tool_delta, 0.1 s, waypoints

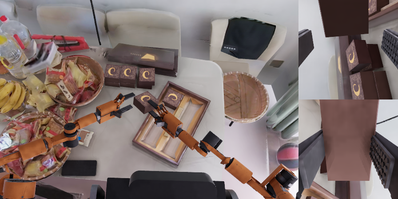R 25 1173 553, -64 23 73, 11 -92 39, 43. L -59 1175 585, 76 33 56, -17 93 -32, 72. Camera 1364, 2 89 45, 100 -2 0

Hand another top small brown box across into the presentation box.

R501500500500500500497 L498499498500500499501
